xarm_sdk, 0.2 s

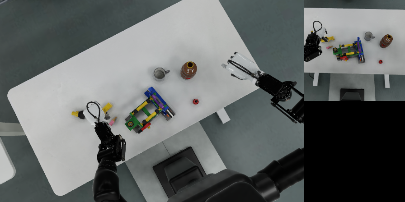R 408 -352 253, 4 38 -93, 93 32 17, 35, tips -67 130 180, -66 179 195, -65 125 143, -84 131 131, -103 137 120. L 546 205 68, 14 -40 -90, 96 26 4, 44, tips 38 107 195, 41 183 210, 45 124 155, 66 127 146, 87 134 139. Camera 343 54 1395, 9 -5 -99, -48 -88 0
right.set_servo_cartesian([407.6, -351.7, 253.4, 169.5, -19.7, 112.5])
right.set_gripper_position(336)
right.move_thumb(-67.5, 130.3, 180.5)
right.move_index(-66.3, 179.4, 195.3)
right.move_middle(-65.3, 125.0, 142.6)
right.move_ring(-83.9, 131.1, 130.7)
right.move_little(-102.6, 137.3, 119.6)
left.set_servo_cartesian([546.2, 204.8, 68.3, 177.7, 25.1, 104.2])
left.set_gripper_position(401)
left.move_thumb(38.0, 106.9, 195.3)
left.move_index(40.5, 182.8, 209.5)
left.move_middle(45.5, 124.2, 154.5)
left.move_ring(66.3, 127.2, 145.6)
left.move_little(86.8, 133.9, 139.3)

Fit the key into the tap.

right.set_servo_cartesian([407.6, -351.7, 253.4, 169.5, -19.8, 112.5])
right.set_gripper_position(388)
right.move_thumb(-67.3, 131.2, 180.1)
right.move_index(-66.3, 179.2, 195.3)
left.set_servo_cartesian([552.2, 217.2, 80.8, 173.6, 15.0, 94.9])
left.set_gripper_position(538)
left.move_thumb(37.8, 104.1, 195.2)
left.move_index(39.9, 186.7, 209.1)
